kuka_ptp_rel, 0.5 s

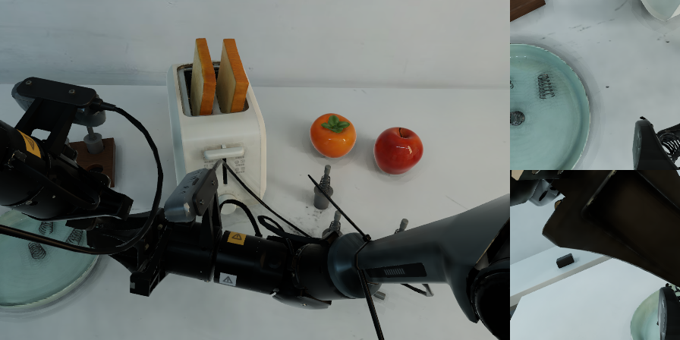R joints 43 130 -73 -38 -64 39, 318 184 136, 20 98 6, 93 -17 -34, 18. L joints -17 78 -58 0 43 -2, 329 192 165, 48 -15 -87, -30 -95 0, 27. Camera 19 29 507, 73 -2 -68, -1 -100 2

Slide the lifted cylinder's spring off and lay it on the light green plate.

R: GRIP(14.3)
L: PTP_REL {A1 -0.21, A2 0.36, A3 -0.03, A4 0.41, A5 -0.02, A6 -0.39}
L: GRIP(9.5)
